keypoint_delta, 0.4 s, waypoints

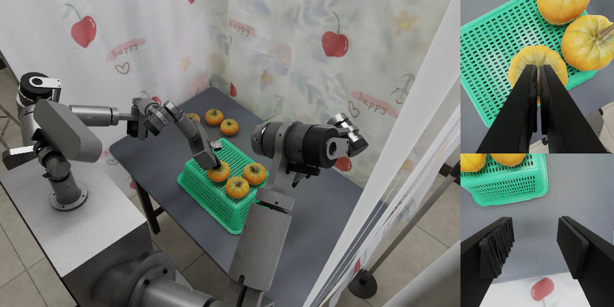R 213 829 607, -11 98 18, 82 -1 58, 47. L -49 880 703, 37 93 10, 26 0 -97, 3. Camera 1065, 0 76 65, 100 0 0

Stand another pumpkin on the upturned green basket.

R500500500504500503496500498 L500508500508500475494500527
